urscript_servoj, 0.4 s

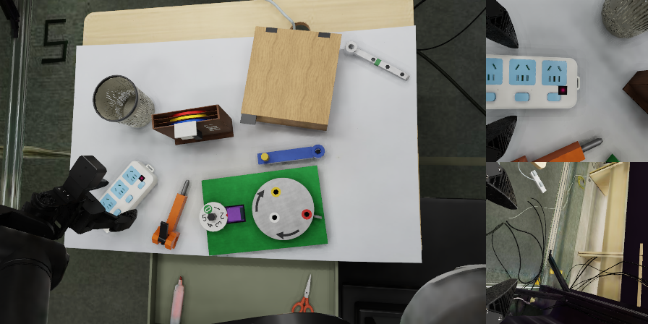R joints 8 -8 -19 -116 11 44 43, 486 -335 195, 79 22 -57, 27 -96 0, 92. L joints 33 60 3 -57 15 -4 -45, 151 639 15, 19 -17 -97, -65 -76 0, 90. Camera 147 216 865, 10 17 -98, 3 -99 -17
servoj([0.1326, -0.1321, -0.3318, -2.0254, 0.1881, 0.7733, 0.7419]) # right
rq_move(0) # right
servoj([0.5824, 1.0538, 0.0553, -0.9965, 0.2548, -0.0738, -0.7939]) # left
rq_move(7) # left

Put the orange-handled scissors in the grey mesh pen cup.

servoj([1.1323, 1.1228, 0.4639, -1.2964, 0.3293, -0.0807, -0.7745]) # left
rq_move(10) # left
